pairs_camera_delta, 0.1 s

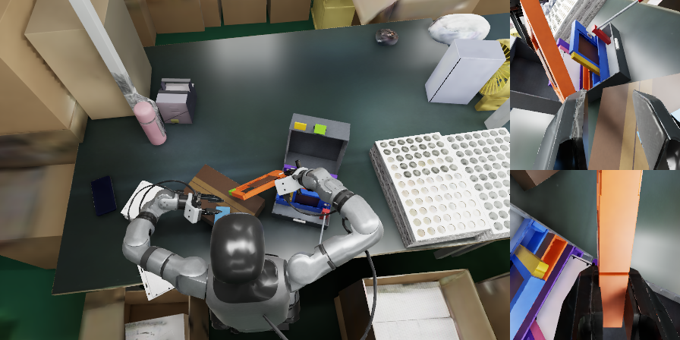R 105 19 1022, -42 -5 91, -31 -93 -20, 14. L -114 117 997, 96 13 24, -20 93 30, 33. Camera 1120, -2 -47 -88

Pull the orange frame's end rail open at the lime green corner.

R: position x=-2 y=+1 z=+1 rotation rx=+0.8 ry=-0.7 rz=-0.6 grip=-14 | L: position x=+0 y=-8 z=+0 rotation rx=-1.3 ry=+3.2 rz=-6.0 grip=-1
